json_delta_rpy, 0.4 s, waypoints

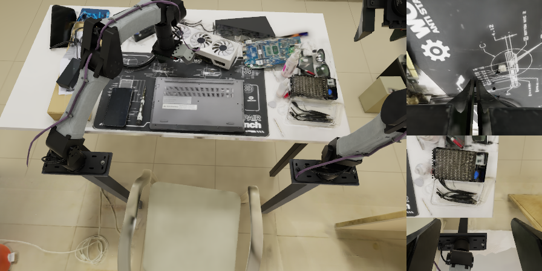R 276 -443 314, 47 -1 -88, 2 -100 2, 87. L 435 168 15, -3 -4 -100, -94 34 1, 3. Camera -240 -13 773, 42 1 -91, 4 -100 1

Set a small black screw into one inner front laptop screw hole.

{"right": {"position": {"x": -0.1, "y": 0.0, "z": 0.0}}, "left": {"position": {"x": -1.8, "y": -20.9, "z": 32.5}, "rotation": {"roll": -1.7, "pitch": -8.4, "yaw": 2.7}, "grip": 0.00}}
